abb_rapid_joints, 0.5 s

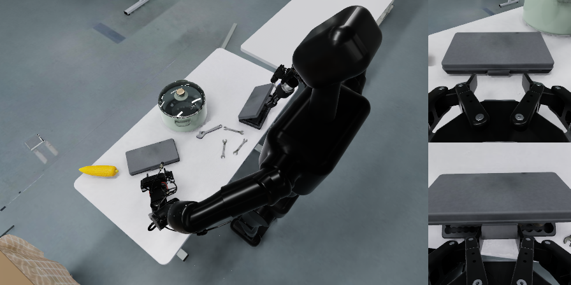R joints 67 -68 -20 118 -69 12 -29, 293 -301 93, 39 8 -92, 22 -98 0, 49. L joints -43 42 8 -50 90 24 -25, 456 343 56, 73 -42 -54, -50 -86 0, 75. Camera -53 507 1113, 34 -37 -86, -75 -66 -1
T_ROB_R: MoveAbsJ [67.1,-68.3,-19.6,118.2,-69.3,12.1,-29.2], vmax, fine, tool0;
T_ROB_R: g_MoveTo 49.2;
T_ROB_L: MoveAbsJ [-43.4,41.6,8.3,-49.8,89.5,24.3,-25.2], vmax, fine, tool0;
T_ROB_L: g_MoveTo 75.3;

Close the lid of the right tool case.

T_ROB_R: MoveAbsJ [62.8,-62.8,-21.7,113.4,-70.1,9.0,-28.8], vmax, fine, tool0;
T_ROB_R: g_MoveTo 48.3;
T_ROB_L: g_MoveTo 76.2;
